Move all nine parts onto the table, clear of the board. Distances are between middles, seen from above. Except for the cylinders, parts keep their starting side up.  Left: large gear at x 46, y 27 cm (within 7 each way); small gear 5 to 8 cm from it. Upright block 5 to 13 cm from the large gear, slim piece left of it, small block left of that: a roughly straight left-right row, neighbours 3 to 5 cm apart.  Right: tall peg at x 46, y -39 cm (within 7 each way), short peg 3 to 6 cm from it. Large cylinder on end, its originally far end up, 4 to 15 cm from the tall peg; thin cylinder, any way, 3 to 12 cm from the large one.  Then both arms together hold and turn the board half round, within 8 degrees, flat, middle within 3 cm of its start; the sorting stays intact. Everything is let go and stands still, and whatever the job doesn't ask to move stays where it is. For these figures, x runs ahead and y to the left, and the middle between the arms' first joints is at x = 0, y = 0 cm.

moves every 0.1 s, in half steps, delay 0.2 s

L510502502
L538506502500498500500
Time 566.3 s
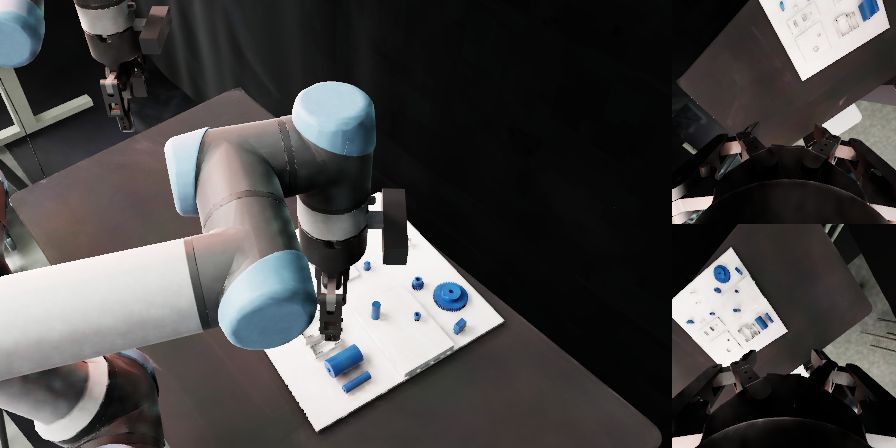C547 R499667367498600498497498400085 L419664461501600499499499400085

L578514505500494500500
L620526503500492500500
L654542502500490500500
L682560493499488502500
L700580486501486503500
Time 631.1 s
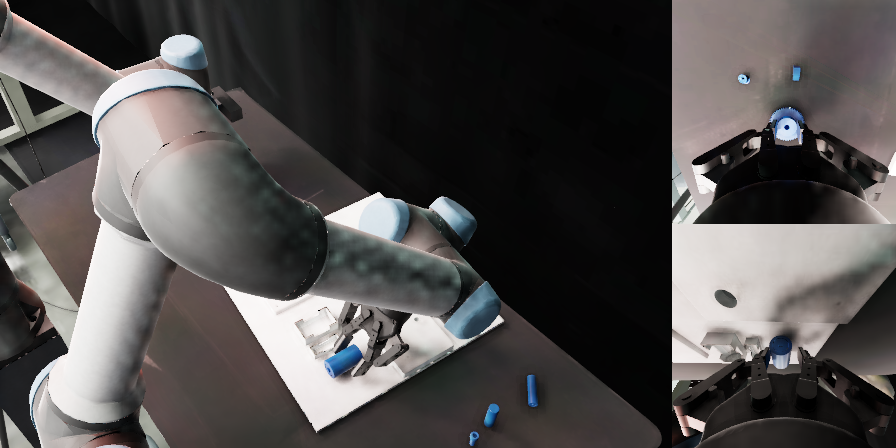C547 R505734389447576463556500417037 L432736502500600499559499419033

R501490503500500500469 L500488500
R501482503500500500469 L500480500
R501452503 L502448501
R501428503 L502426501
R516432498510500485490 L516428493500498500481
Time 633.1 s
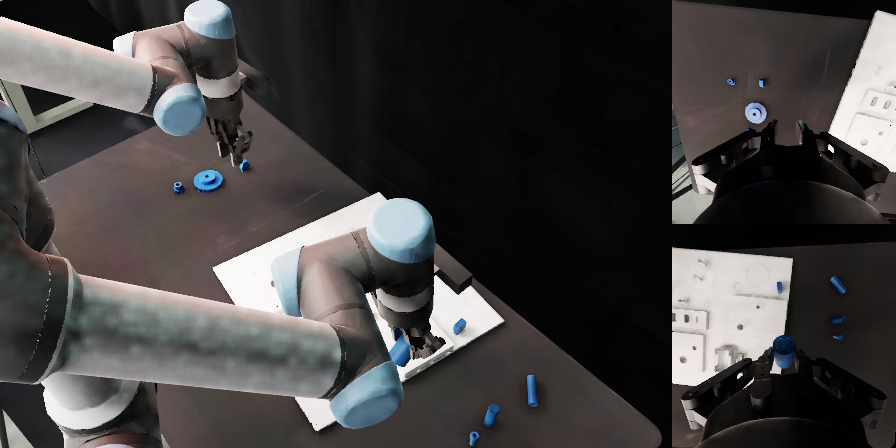C547 R528710382511599511562502421031 L449711488500600499569500428031

R502496501 L504494500
L504496500
hold
hold
hold
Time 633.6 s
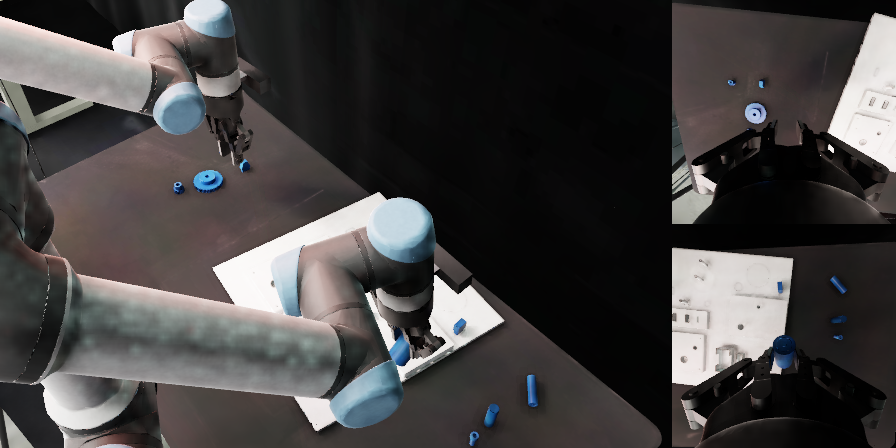C547 R528710382511599511562502421031 L450710488500600499569499428031

hold
R508502501
R527508502506500496490
R557516504514502493490
R584522501520502487490
R607530498524502484490
R621534488526500478490
R629536479528500474490
R632534467527500470490
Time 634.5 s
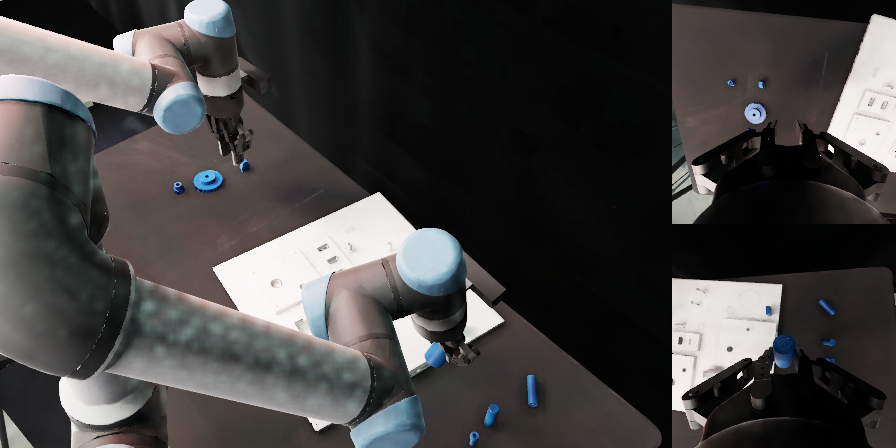C547 R547715382522594526561508421031 L450710488501600499569499428031

R628534455526500467490
R618530444524498467490
R603526438521498465490
R584522435516496466490
R568522439513498468490
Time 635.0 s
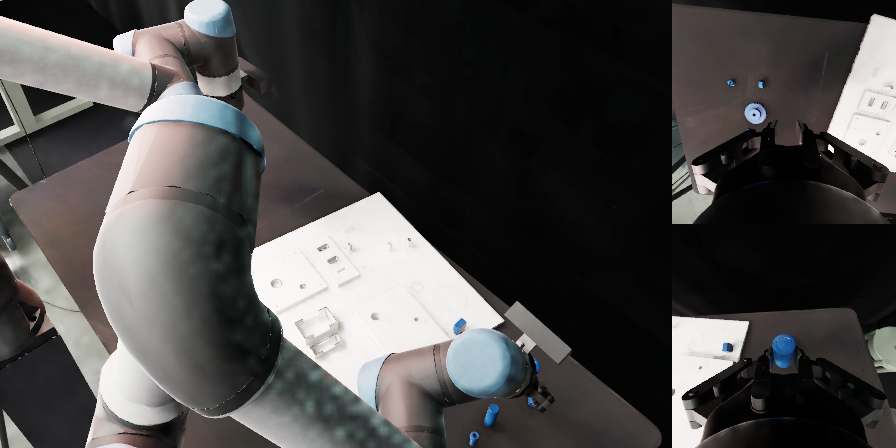C547 R573720373542580543564508423031 L450710488501600499569499428031

R550518445509498473490
R534514458506498481490
R518508473503498488490
R507506488
R501504496
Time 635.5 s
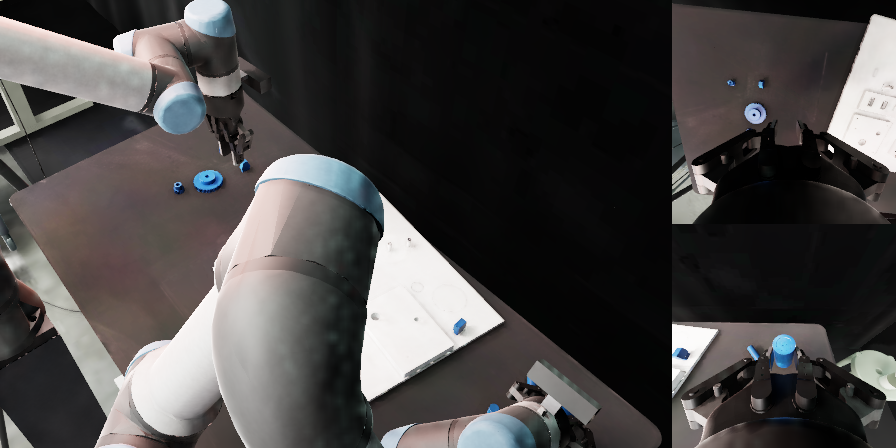C547 R586724361557565550566500425031 L450710488501600499569499428031

hold
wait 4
L512498498
L549496490
L602496477
L657498458
